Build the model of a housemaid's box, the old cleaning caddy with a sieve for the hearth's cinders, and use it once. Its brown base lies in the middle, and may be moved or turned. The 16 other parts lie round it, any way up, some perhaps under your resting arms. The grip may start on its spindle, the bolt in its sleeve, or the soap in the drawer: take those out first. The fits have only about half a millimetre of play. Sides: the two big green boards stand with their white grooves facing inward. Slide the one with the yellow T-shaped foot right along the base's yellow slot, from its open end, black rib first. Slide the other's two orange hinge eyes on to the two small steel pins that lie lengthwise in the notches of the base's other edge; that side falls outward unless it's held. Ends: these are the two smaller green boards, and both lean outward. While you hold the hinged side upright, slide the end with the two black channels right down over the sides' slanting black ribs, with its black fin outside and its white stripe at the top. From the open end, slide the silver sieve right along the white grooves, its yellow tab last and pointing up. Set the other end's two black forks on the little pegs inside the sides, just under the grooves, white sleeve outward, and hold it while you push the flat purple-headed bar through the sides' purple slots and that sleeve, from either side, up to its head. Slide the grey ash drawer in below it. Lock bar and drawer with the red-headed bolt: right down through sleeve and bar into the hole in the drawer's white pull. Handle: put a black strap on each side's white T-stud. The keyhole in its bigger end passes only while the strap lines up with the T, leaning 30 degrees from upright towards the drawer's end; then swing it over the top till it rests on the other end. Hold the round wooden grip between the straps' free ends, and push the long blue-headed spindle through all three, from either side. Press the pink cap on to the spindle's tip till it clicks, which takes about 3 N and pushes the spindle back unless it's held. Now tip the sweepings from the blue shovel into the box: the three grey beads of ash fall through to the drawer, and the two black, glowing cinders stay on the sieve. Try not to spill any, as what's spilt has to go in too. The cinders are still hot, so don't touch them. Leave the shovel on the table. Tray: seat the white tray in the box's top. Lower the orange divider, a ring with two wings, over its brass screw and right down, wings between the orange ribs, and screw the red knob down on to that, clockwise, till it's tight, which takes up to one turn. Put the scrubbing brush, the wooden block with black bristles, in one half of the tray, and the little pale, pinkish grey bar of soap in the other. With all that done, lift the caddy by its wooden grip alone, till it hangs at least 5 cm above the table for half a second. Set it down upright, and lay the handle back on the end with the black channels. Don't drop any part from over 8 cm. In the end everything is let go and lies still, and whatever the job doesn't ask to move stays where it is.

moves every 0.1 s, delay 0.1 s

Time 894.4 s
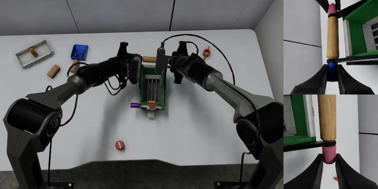C567 R529687364485582556510445583020 L497685367562553558491578438016

R484499501502497503490
R482499502503497504490
R479499502503496505490
R477499502503496505490
R475498502504495505490
R472498502504495506490
R470498502504494506490
R468497502505494507490
R468497502505494507490
R468497502505494507490
R468497502504494507490
R468497502504494507490
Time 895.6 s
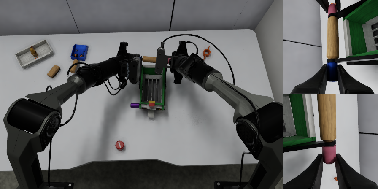C567 R529687365485582556511445583020 L496685368562553558491578437016

R469497502505494507490
R469497502505494507490
R469497502505494507490
R469497502504494507490
R469497502504494507490
R469497502505494506490
R469497502505494507490
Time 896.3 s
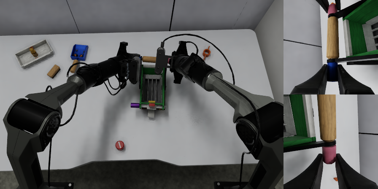C567 R529687365485582556511445583020 L496685368562553558491578437016

R469497502505494507490
R469497501504494507490
R500500500500500500490
hold
R497500500
R497500500
R494500500
R491500501501499502490
R489500501501498502490
